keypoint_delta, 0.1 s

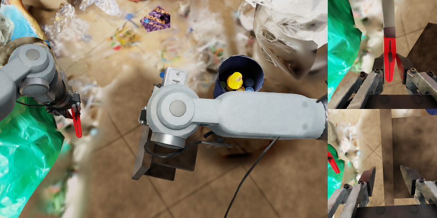R -21 837 251, -13 97 22, 97 17 -18, 45. L -258 956 306, 7 100 -5, 97 -6 24, 21. Camera 1192, 0 95 32, 100 0 0

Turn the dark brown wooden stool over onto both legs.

R501500501496499501504500499 L500500500480501495520499505
